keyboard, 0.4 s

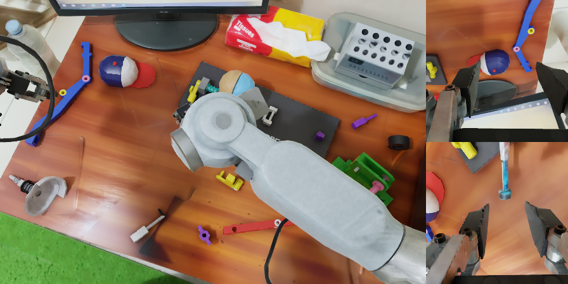R -51 753 270, -20 92 34, 49 39 -78, 35. L -301 634 303, 14 95 28, -91 1 42, 55. Camera 842, 0 95 31, 100 0 0

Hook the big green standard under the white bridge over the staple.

R> d37 r17 s9 i2 q11 l3 z19
